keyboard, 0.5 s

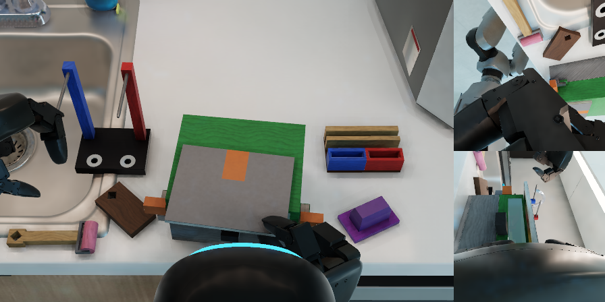R 36 658 370, -74 -13 66, 10 -99 -8, 32, tips -43 64 121, -40 104 116, -61 44 48. L -219 607 417, 58 76 -29, 44 1 90, 42, tips 40 61 123, 43 110 118, 60 45 48. Camera 757, -1 81 59, 100 2 0

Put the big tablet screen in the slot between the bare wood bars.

R> a6 r2 w5 x3 L> z6
